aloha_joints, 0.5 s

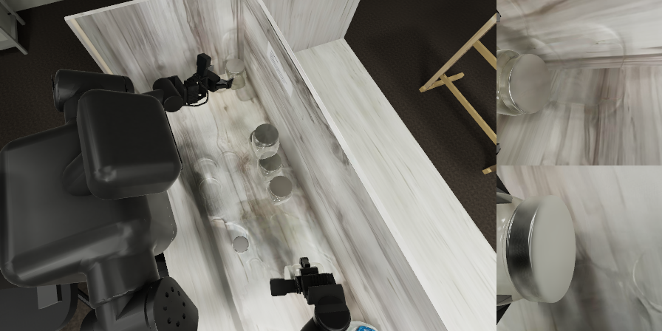R joints -20 -53 36 -87 60 -51 59, 365 -328 60, 9 3 -100, 26 96 5, 87. L joints 30 27 17 -102 40 5 22, 377 555 139, 80 49 -34, 53 -85 1, 106. Camera 196 -210 1009, 13 34 -93, 93 -36 0
[0.532, 0.476, 0.298, -1.775, 0.698, 0.090, 0.380, 0.99, -0.349, -0.932, 0.636, -1.524, 1.045, -0.898, 1.032, 0.82]

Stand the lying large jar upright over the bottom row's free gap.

[0.532, 0.476, 0.298, -1.775, 0.698, 0.090, 0.380, 1.00, -0.338, -0.794, 0.530, -1.522, 0.374, -0.615, 1.347, 0.43]
